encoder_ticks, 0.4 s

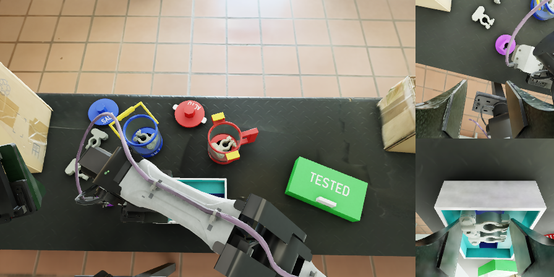R joints 62 133 112 -70 0 -28, 206 128 39, -2 -2 -100, 100 -1 -2, 61. L joints 37 61 78 -75 12 19, 183 334 261, 54 14 -83, 24 -97 0, 51. Camera 102 30 702, 38 1 -93, 1 -100 0
2757,3563,3320,1250,2044,1734,61,2467,2746,2940,1194,2190,2266,51

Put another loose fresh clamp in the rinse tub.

2757,3562,3315,1276,2046,1740,20,2467,2746,2940,1194,2190,2266,51
